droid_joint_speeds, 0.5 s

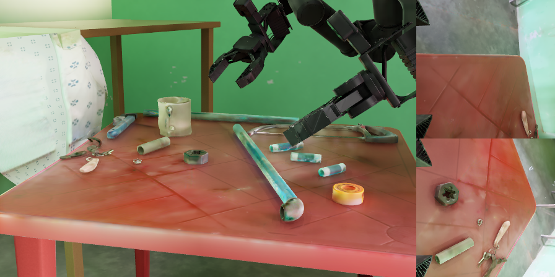R joints 24 -23 -24 -148 -7 67 41, 391 -291 170, 69 35 -64, 46 -89 1, 101. L joints 21 32 2 -149 19 63 -6, 406 196 156, 76 -29 -58, -45 -88 -14, 102. Camera 701 937 373, -21 -94 -26, -98 22 0

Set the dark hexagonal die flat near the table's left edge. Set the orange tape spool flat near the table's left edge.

[-0.21, -0.25, 0.31, 0.26, 0.02, -0.04, 0.03, 0.12, -0.22, 0.44, -0.21, -0.13, 0.12, 0.39, -0.28, 0.06]
